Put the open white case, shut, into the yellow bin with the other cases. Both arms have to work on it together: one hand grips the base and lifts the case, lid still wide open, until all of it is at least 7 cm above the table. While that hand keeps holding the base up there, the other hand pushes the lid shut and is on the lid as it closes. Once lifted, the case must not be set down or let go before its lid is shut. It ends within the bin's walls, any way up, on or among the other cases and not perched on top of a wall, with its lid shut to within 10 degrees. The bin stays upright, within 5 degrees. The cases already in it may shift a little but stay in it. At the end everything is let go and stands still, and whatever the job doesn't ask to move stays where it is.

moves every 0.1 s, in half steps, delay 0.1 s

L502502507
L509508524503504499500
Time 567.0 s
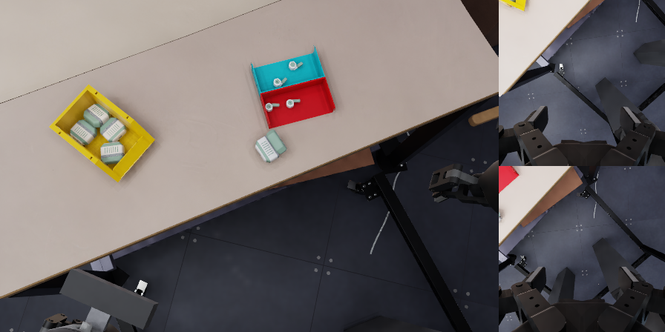C576 R571663277500600498593499464085 L454661235501600500592500461085

L518516553504508495500
L530526580507512492500
L538538604508514490500
L547550622510518489500
L555562635511520487500
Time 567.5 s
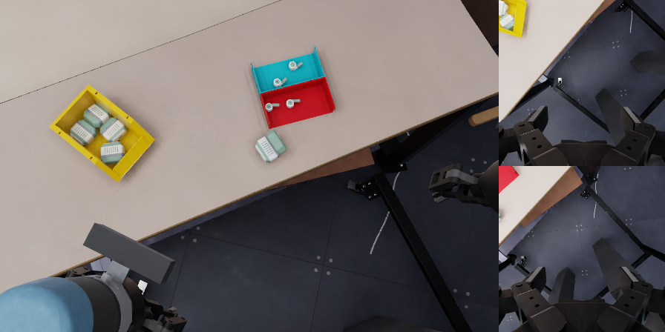C576 R571663277500600498593499464085 L460666251506600505589497454085

L563572642511524485500
L570584647513524486500
L573594645516526484500
L577604638518528485500
L579612628516528484500
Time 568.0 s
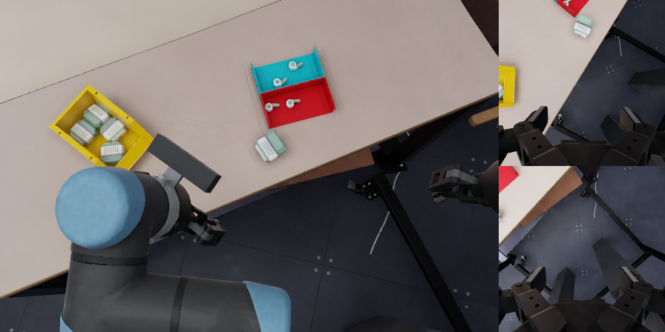C576 R571663277500600498593499464085 L475684284519597515578494438085

L579618616517528487500
L575618602517526487500
L570616585517526487500
L565612569515524488500
L558604554514522490500
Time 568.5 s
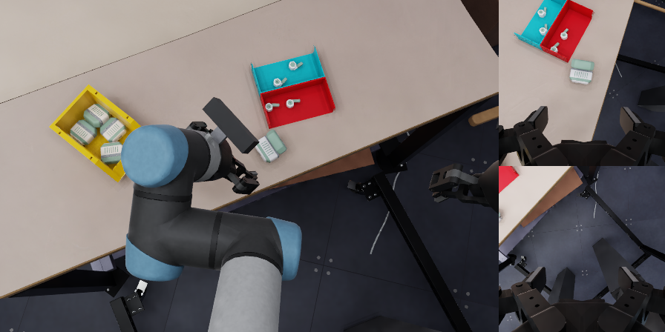C576 R571663277500600498593499464085 L492709309534591523563496422085

L550592540511520491500
L541576529511516493500
L530558517508512494500
L520536509505508498500
L508520501
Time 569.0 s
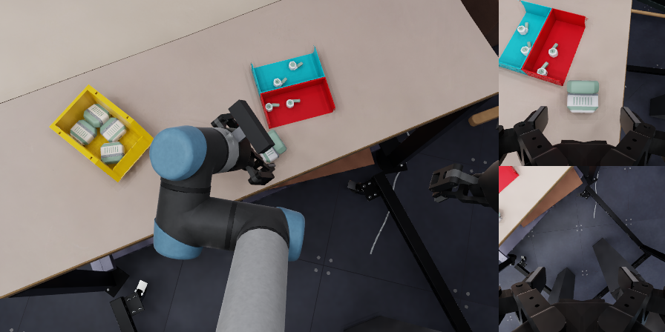C576 R571663277500600498593499464085 L501727317542587526552500415085

L503508497
L501506496
L501506496
L501506496
L501504496
L501504496
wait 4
L500512500
L499524502498498499500
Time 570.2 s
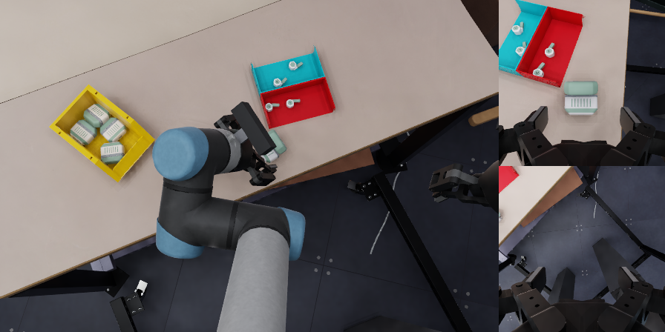C576 R571663277500600498593499464085 L502729317543587526551500414085

L501532504498498499494
L502532505498498499494
L502524505500498500494
L506522508501498498493
L509524510501498498493
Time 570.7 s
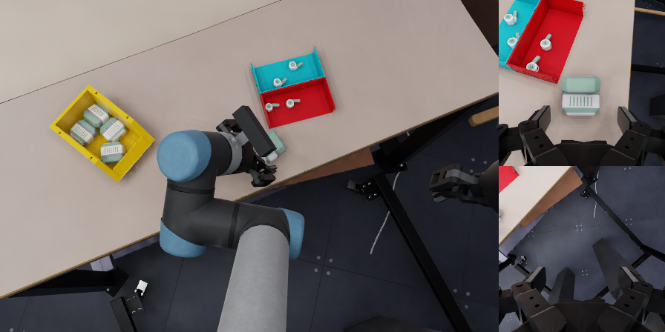C576 R571663277500600498593499464085 L502735318543587525552499415079

L509524510500500500494
L508520507500500500494
L508516509502500501494
L508514509502500501462
L508508509502500501468
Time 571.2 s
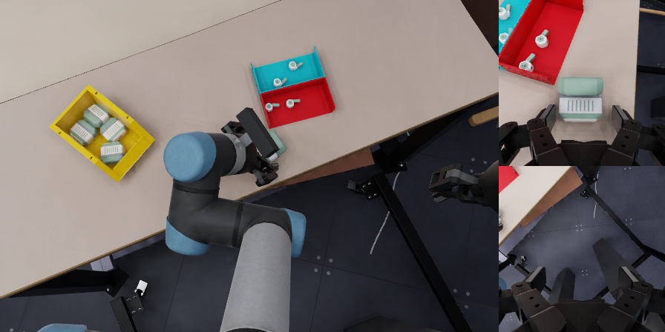C576 R571663277500600498593499464085 L504740319543587525552499415066

L504502506500498500468
L501500504500498500479
L499500502500500500484
L499500502500500500483
L499488502500500500483
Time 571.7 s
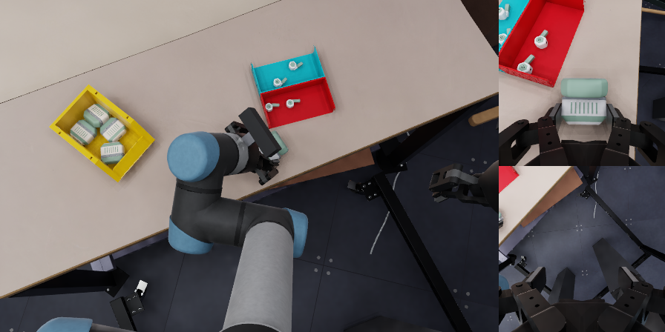C576 R571663277500600498593499464085 L505741319543587525552499415051

L499476504
L499450504504504495490
L501430504506506487490
L501410504511510480490
L499402504513512475490
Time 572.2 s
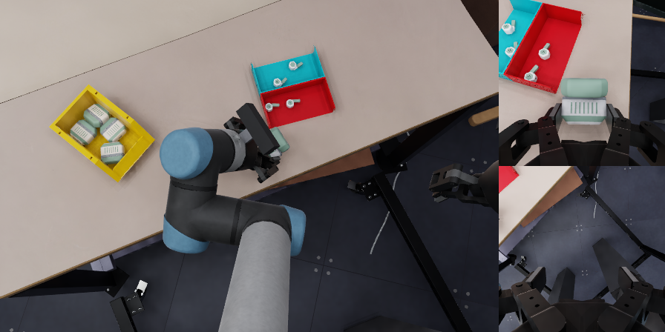C576 R571663277500600498593499464085 L505733319548584526550498413051

L498396506515516474490
L498396506515516474490
L499396504515516474490
L497396503513514473490
L497412503512512479490
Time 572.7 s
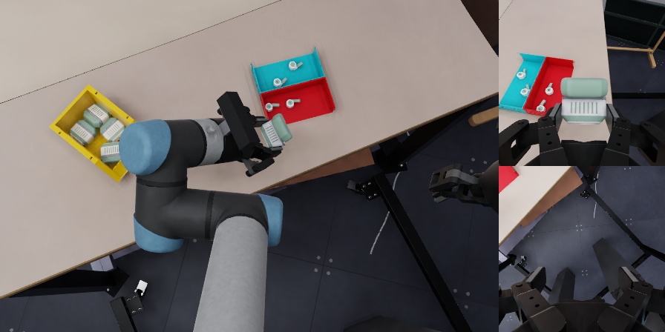C576 R571663277500600498593499464085 L506712319567570526538498408051

L496430505510508484490
L497460503507504492490
L495478502
L495488502
L495490502
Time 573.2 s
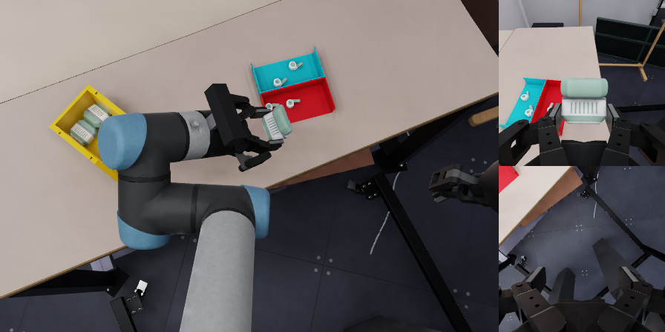C576 R571663277500600498593499464085 L506702320574562525534499406051

L497490503
L497490503
L497492501
L497494501
hold
hold
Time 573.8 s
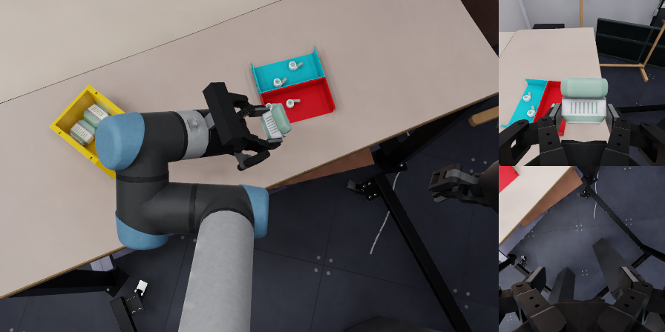C576 R571663277500600498593499464085 L506701320574562526534499406051

hold
hold
R500500500500530500460
R500500500501558498460
R500500500501580498460
R500500500501580498460
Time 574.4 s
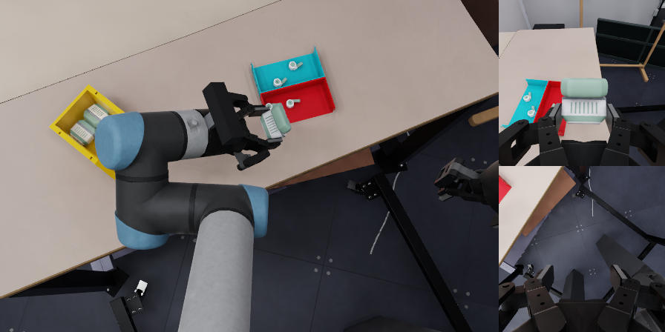C576 R571663277500600498583499444059 L506701320574562526534499406051

R500500500500550500460
R500500500500520500460
R500500500500500500474
R500500500500500500490
hold
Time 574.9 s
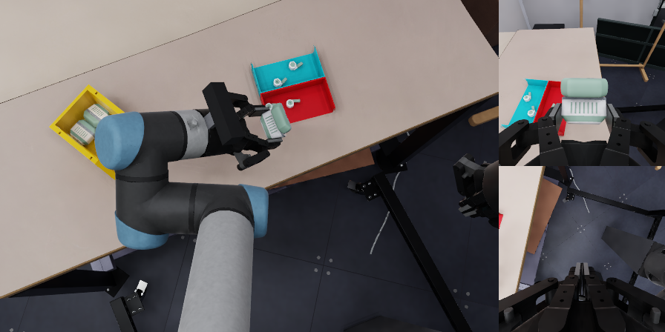C576 R571663277500600498564498423002 L506701320574562526534499406051

hold
R494502504499500504500
R476510513494500511499
R449520527488500523499
R423530541480500533499
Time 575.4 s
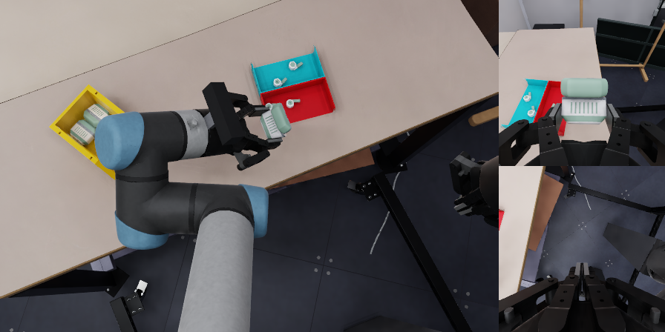C576 R568664279496600496564499423001 L506701320574562526534499406051

R400534552476502545499
R384536562472506552499
R373536569468510557499
R368534577465512558499
R370532582464516557499
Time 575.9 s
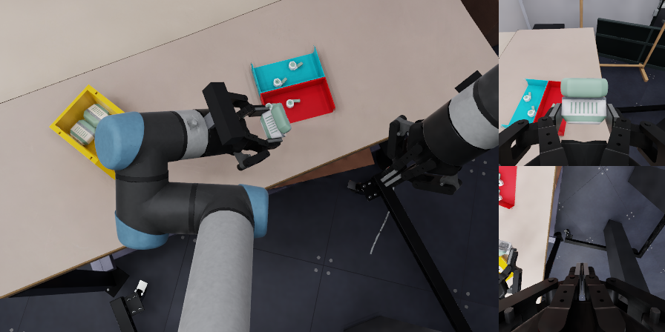C576 R544673292459588476560506420001 L506701320574562526534499406051

R374532590464520557499
R386532592465522553499
R401534593466522550499
R418532586471522543499
R436530575474520533499
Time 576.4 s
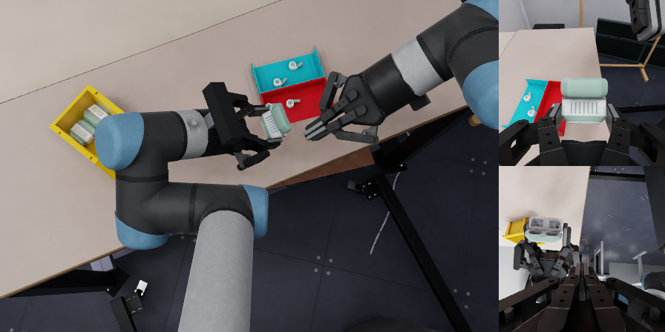C576 R518680312423554466543505410001 L506701320574562526534499406051

R453524558481516523499
R472516539489510515499
R485508518496506507499
R496502505
hold
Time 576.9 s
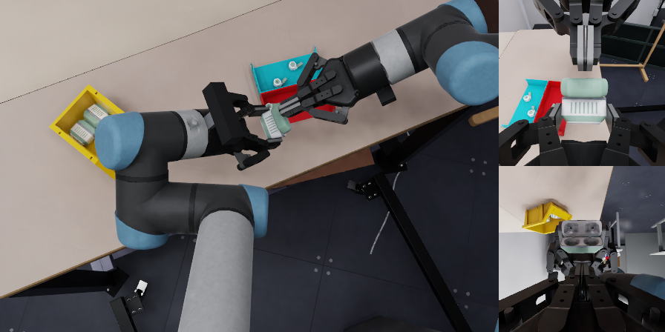C576 R510684322413538469533500406001 L506701320574562526534499406051

hold
hold
R494502498
R489506496500498500499
R489514496
R492520497
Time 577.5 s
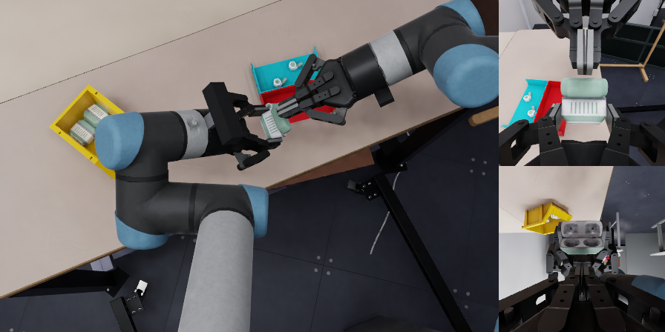C576 R509685321413538469533500406001 L506701320574562526534499406051

R502520501
R508516503
R513514505
R517514506
R519516506
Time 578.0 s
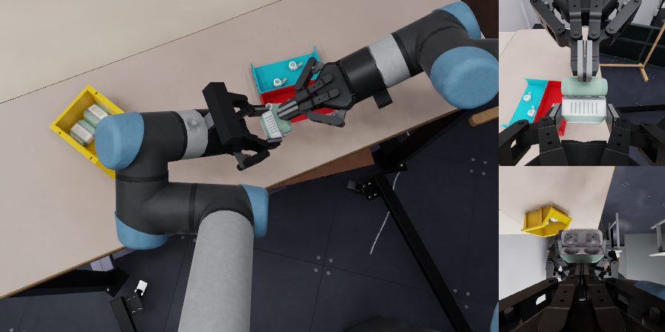C576 R510688322413538469534500406001 L505701320574562526534499406051

R517518506
R513518505
R511518504
R508518503
R504520501
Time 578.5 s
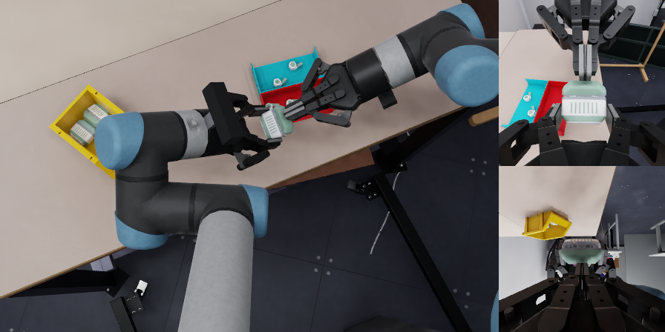C576 R513691323413538469534500406001 L506701320574562526534499406051

R500518500
R496514499
R494510498
R494508498
R497506497
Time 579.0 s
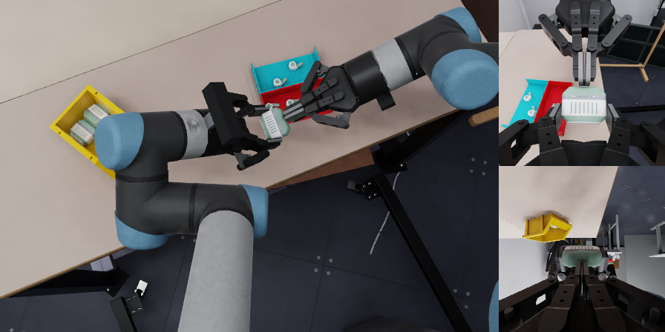C576 R513694323413538469534500406001 L505701320574562526534499406051

R497506497
R503496499500500500540
R510486501500500500540
R520464505500500500540
R525446508500500500526
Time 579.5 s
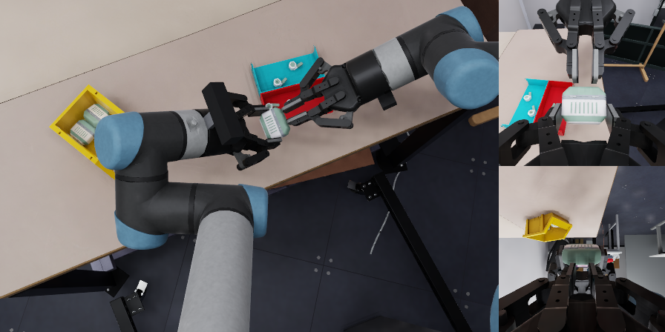C576 R514692323413538469533500406023 L505701320574562526534499406051

R516458508500500500513
R509480505
hold
hold
hold
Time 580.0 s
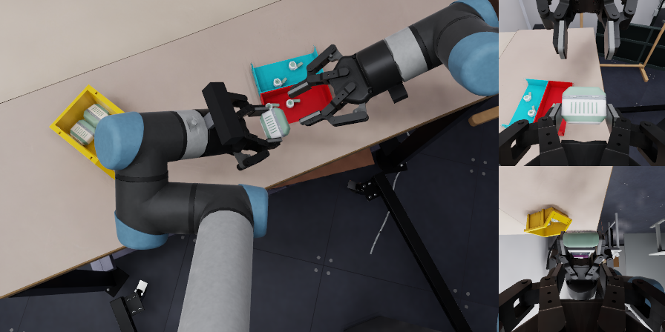C576 R516686324413538469534500406043 L505701320574561526534499406051

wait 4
L492506506497498503490
L465518522492490510490
L423536541486482523490
L378552555478472533490
L340560555471468543490
L311560545467464548490
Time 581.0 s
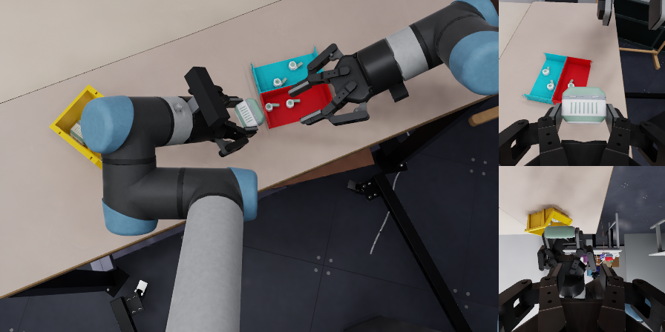C576 R516686324413538469534500406043 L491707328561574528545497411051

L290554527463464553490
L280544505461466552490
L283528485461470552490
L298514471463474547490
L326502464467478540490
